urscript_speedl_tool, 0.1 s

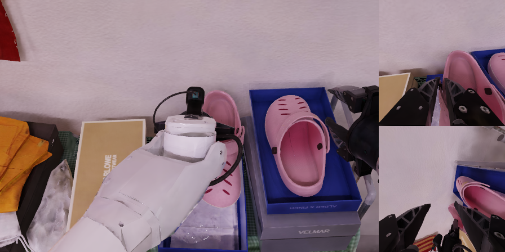R 238 545 472, -28 37 89, 7 93 -36, 60. L 16 688 557, 7 65 76, 100 0 -9, 14. Camera 861, 0 78 62, 100 0 0

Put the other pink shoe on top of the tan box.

speedl(in_tool([0.000, 0.000, 0.000, 0.00, 0.00, 0.00]), a=5) # right
rq_move(81) # right
speedl(in_tool([0.000, -0.014, -0.054, -0.02, -0.27, 0.00]), a=5) # left
rq_move(255) # left
